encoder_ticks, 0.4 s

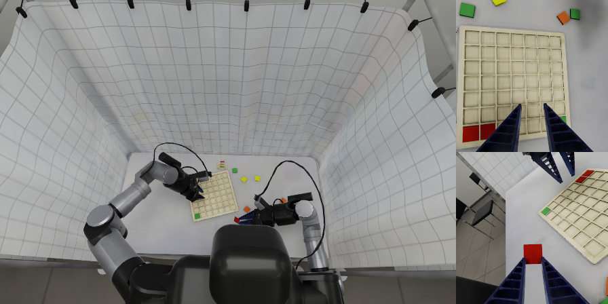R joints -10 -20 4 -95 -85 89 -142, 261 -33 103, -5 93 -37, 84 -16 -52, 22. L joints -52 57 -54 -83 99 62 136, 378 140 81, -5 -53 -85, -94 -25 22, 32. Camera 58 14 1244, 42 1 -91, 2 -100 0
1939,1819,2089,967,1084,3057,430,22,1460,2697,1428,1099,3173,2758,3593,32

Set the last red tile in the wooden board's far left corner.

1939,1820,2089,967,1084,3057,429,12,1360,2561,1422,1194,3279,2950,3649,31
